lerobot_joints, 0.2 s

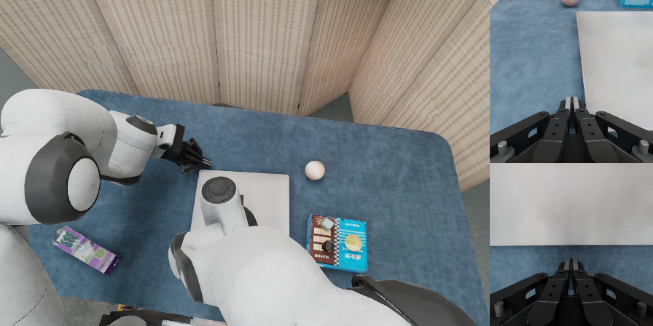R joints 58 12 -14 -147 17 153 -22, 304 40 36, -12 -1 -99, 10 -100 0, 1. L joints 8 34 -3 -120 -67 125 101, 547 158 27, 6 -77 -64, -100 -9 1, 1. Camera 153 -42 897, 43 7 -90, 17 -99 0
{"right_j1.pos": 57.7, "right_j2.pos": 12.4, "right_j3.pos": -13.9, "right_j4.pos": -147.3, "right_j5.pos": 16.7, "right_j6.pos": 152.9, "right_j7.pos": -21.7, "right_grip.pos": 2, "left_j1.pos": 8.5, "left_j2.pos": 33.7, "left_j3.pos": -2.5, "left_j4.pos": -119.7, "left_j5.pos": -67.2, "left_j6.pos": 125.2, "left_j7.pos": 101.2, "left_grip.pos": 2}

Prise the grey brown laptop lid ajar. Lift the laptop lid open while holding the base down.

{"right_j1.pos": 56.7, "right_j2.pos": 14.8, "right_j3.pos": -13.0, "right_j4.pos": -145.6, "right_j5.pos": 17.1, "right_j6.pos": 153.4, "right_j7.pos": -22.1, "right_grip.pos": 0, "left_j1.pos": 8.5, "left_j2.pos": 33.8, "left_j3.pos": -2.7, "left_j4.pos": -119.6, "left_j5.pos": -67.4, "left_j6.pos": 125.7, "left_j7.pos": 101.5, "left_grip.pos": 0}
